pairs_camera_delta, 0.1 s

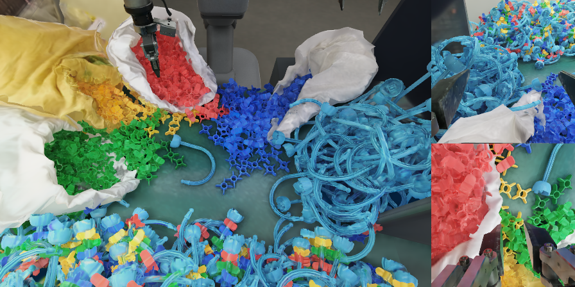R -177 -220 714, 6 65 76, 20 74 -65, 25. L 366 -335 589, -24 95 -20, -97 -21 13, 88. Camera 757, 0 -45 -89

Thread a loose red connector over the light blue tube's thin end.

R: position x=+23 y=+23 z=+22 rotation rx=+4.8 ry=-7.5 rz=-2.4 grip=-1
